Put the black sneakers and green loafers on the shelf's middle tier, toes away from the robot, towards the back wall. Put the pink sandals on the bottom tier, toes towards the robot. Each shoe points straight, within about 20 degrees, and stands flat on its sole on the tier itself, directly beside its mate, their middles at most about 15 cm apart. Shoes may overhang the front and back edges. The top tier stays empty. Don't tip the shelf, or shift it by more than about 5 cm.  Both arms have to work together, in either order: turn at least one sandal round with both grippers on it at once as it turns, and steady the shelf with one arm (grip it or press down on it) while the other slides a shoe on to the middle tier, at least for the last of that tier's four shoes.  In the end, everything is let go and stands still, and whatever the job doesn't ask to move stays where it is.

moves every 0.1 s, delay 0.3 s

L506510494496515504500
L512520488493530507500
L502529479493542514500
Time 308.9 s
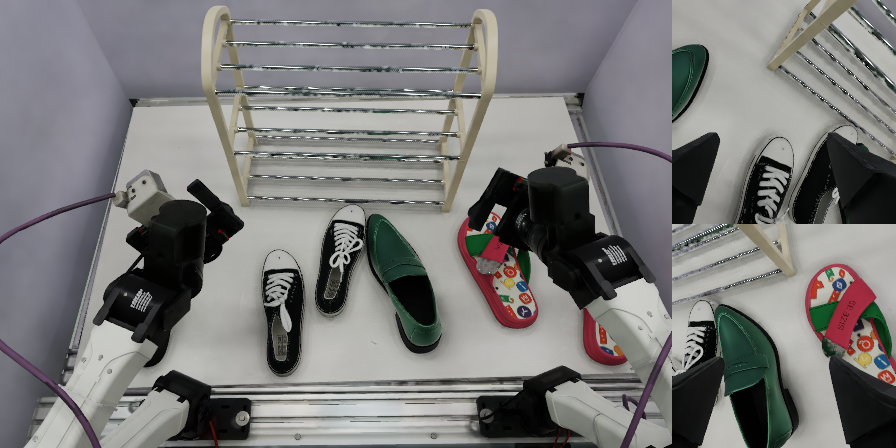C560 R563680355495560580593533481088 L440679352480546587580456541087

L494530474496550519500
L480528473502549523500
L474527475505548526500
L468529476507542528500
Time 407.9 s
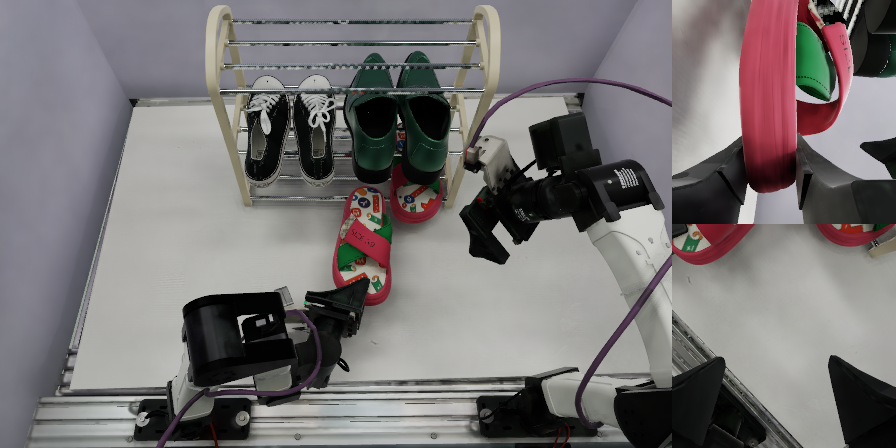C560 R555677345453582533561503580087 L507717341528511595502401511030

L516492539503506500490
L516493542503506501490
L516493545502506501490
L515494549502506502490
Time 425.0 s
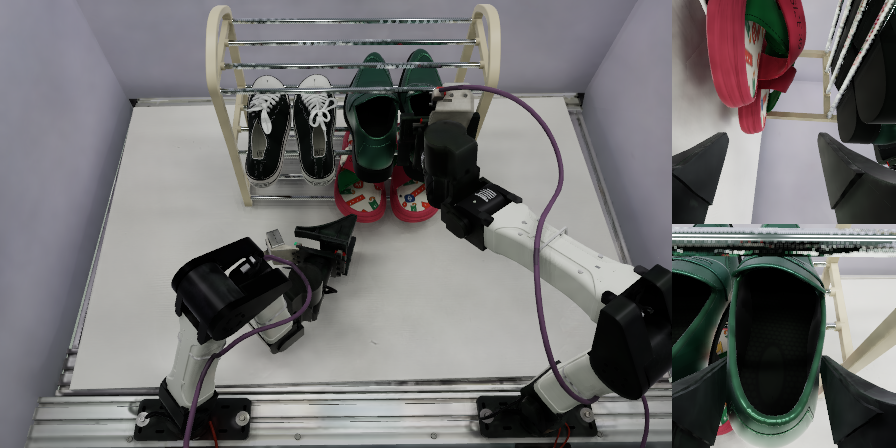C560 R538672394502522598600497498072 L502714370526508596501400508072

R508503498499502496490
R508502498499502497490
R508502498499503497490
R507502498499503497490
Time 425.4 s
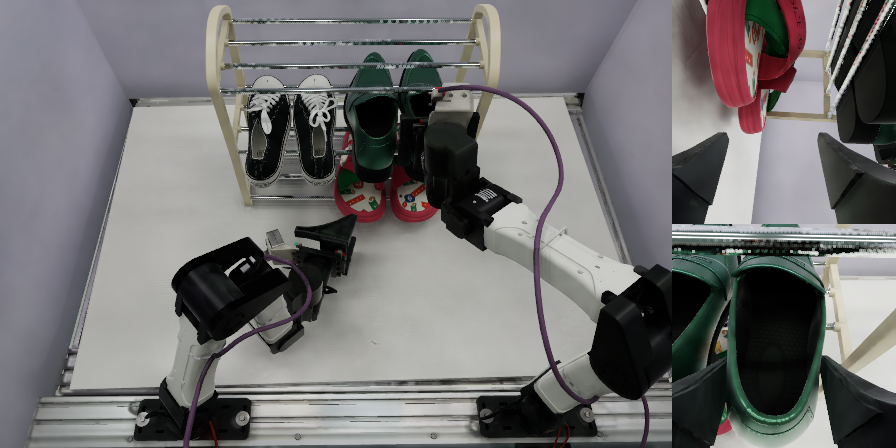C560 R538672394502522598600496499072 L502714370526508596501400508072

R506502498499502498490
R506502498499502498490
R505502498
R504502498
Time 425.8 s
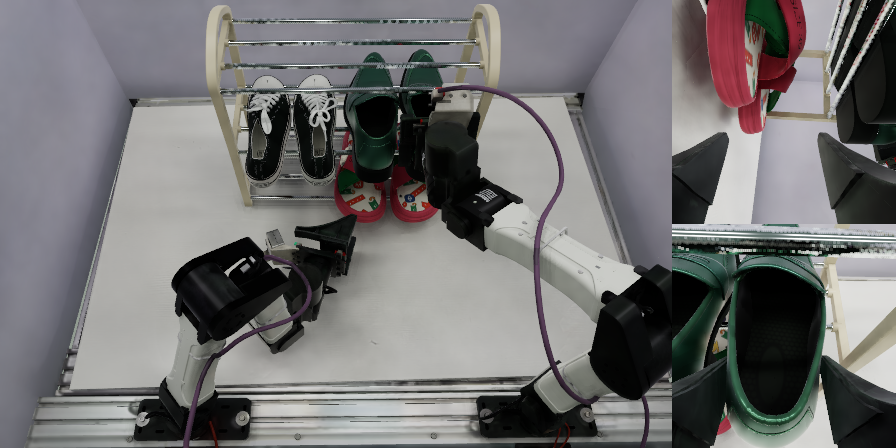C560 R538672394502522598600495499072 L502714370526508596501400508072

R502502498
R501501499
R501501499
R501501499
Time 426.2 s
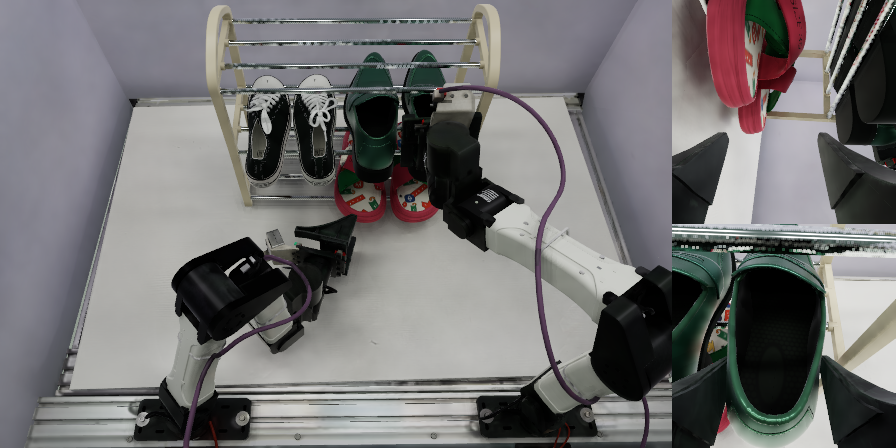C560 R539672394503522598600494498072 L502714370526508596501400508072

hold
hold
hold
hold
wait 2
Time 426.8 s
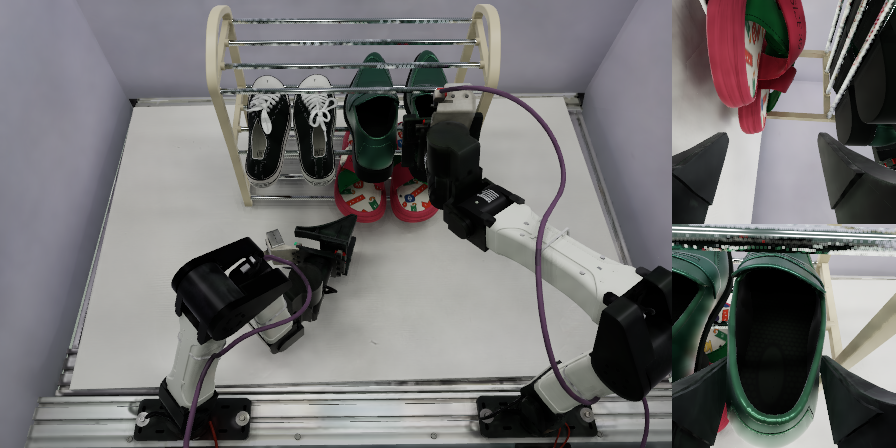C560 R540672394504522597600493497072 L502714370526508596501400508072

R499501499500500500514
R499501499500500500514
R499501499500500500513
R490495502502496503500
R488494502502495504500
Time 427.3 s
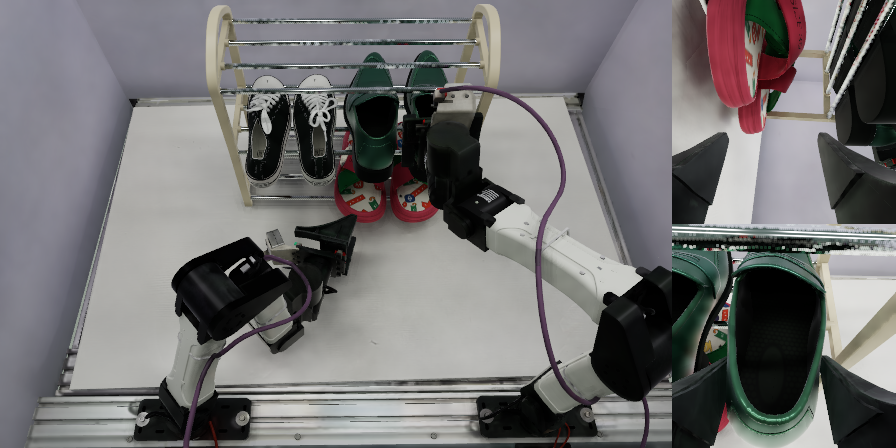C560 R541673394507523597600492495078 L502714370526508596501400508072

R488494502502495504500
R489494502502495504500
R489494502502495504500
R489494502502495503500
R493496492501498502500
R497497483500500501500
R498494467
R501491455
R499486449
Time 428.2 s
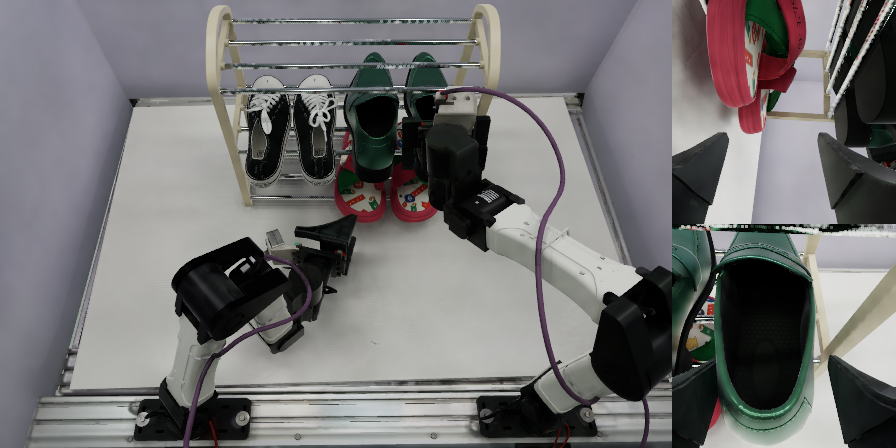C560 R543674393510524597599490493086 L502714370526508596501400508072

R498483450
R498488459500501502500
R498495467499500501500
R498500475499499501500
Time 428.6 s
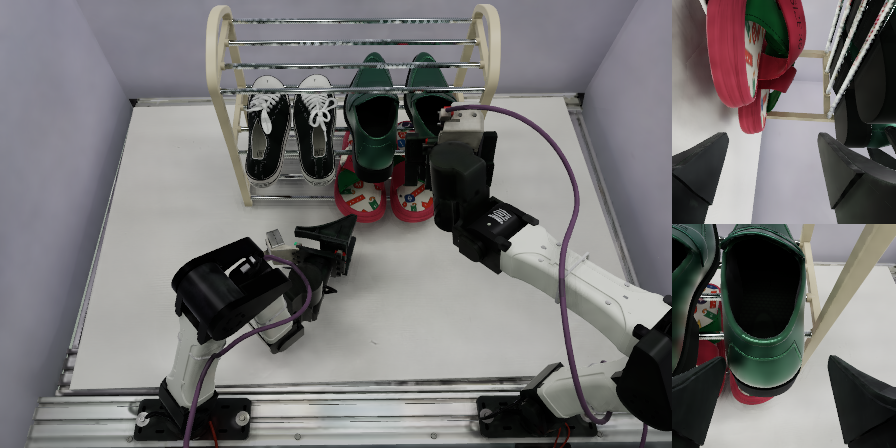C560 R543670381509523597599490493086 L502714370526508596501400508072

R496501479499498501500
R495502485
R495502490
R497503495
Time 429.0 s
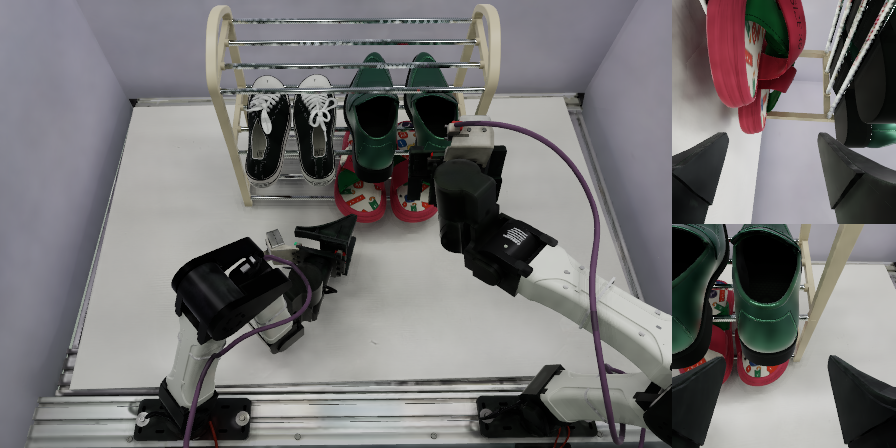C560 R542666372507522597600492494086 L502714370526508596501400508072

R497505496
R496504497
R496504497
R497503497
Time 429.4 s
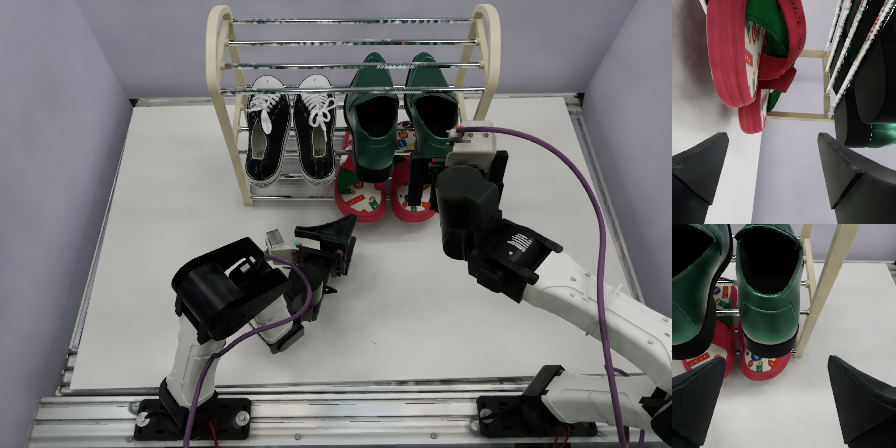C560 R542665370506522597600493495086 L502714370526508596501400508072

R498503498
hold
hold
hold
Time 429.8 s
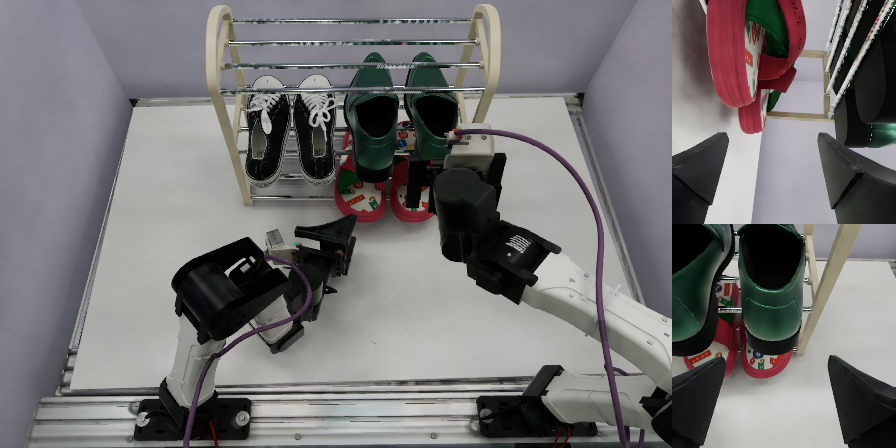C560 R541666369506523597600493496086 L502714370526508596501400508072

hold
hold
hold
hold
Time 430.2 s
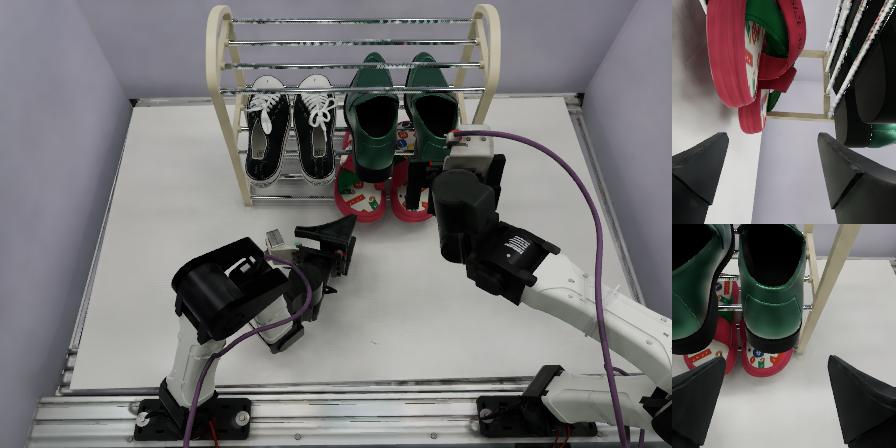C560 R541667369506523597600493495086 L502714370526508596501400508072

hold
hold
hold
hold
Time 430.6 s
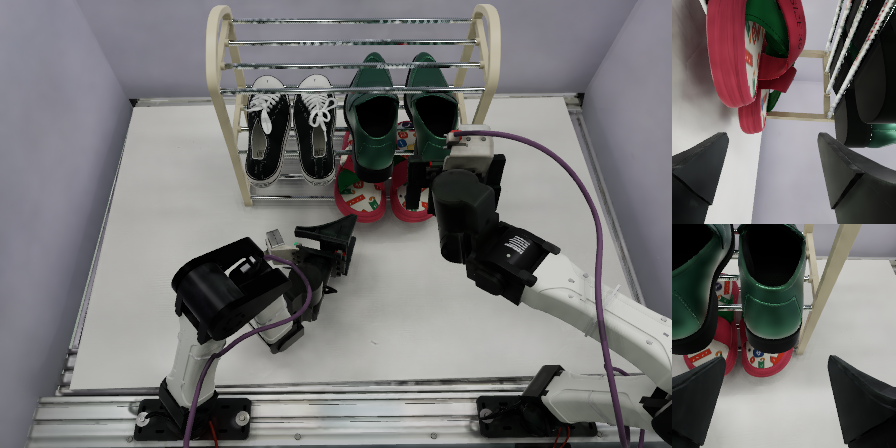C560 R541667369506523597600493495086 L502714370526508596501400508072

hold
hold
hold
hold
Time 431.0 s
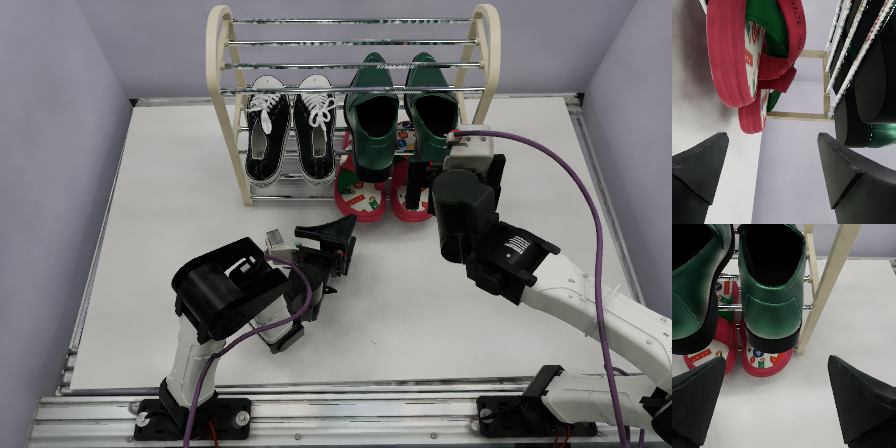C560 R541667369506523597600493495086 L502714370526508596501400508072

done
